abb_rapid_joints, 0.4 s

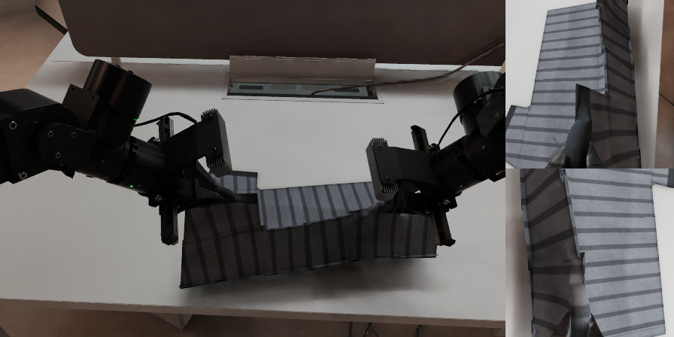R joints 2 102 88 -61 -31 -91, 380 -204 141, 18 51 -84, 97 5 24, 11. L joints -27 89 75 -34 24 47, 340 40 192, 31 -67 -67, -95 -20 -24, 11. Camera -33 -36 608, 71 5 -70, 7 -100 0
T_ROB_R: MoveAbsJ [1.9,102.0,87.8,-60.8,-30.7,-91.1], vmax, fine, tool0;
T_ROB_R: g_MoveTo 10.6;
T_ROB_L: MoveAbsJ [-26.7,89.4,75.4,-33.7,24.4,47.2], vmax, fine, tool0;
T_ROB_L: g_MoveTo 11.5;

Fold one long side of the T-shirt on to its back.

T_ROB_R: MoveAbsJ [2.7,112.2,92.4,-59.9,-30.2,-90.8], vmax, fine, tool0;
T_ROB_R: g_MoveTo 0.0;
T_ROB_L: MoveAbsJ [-20.3,103.1,81.1,-31.1,31.7,51.0], vmax, fine, tool0;
T_ROB_L: g_MoveTo 0.0;
